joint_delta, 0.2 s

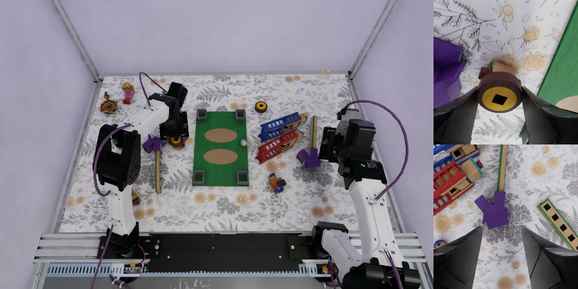R joints -8 51 45 -32 -1 -1, 272 -336 175, 78 -8 -62, -10 -99 1, 48. L joints -19 115 88 -50 -6 -25, 383 179 44, 26 4 -97, 13 -99 -1, 51. Camera -169 11 944, 51 1 -86, 1 -100 -1

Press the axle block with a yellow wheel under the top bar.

R504496507487486502501 L502497517481501502459
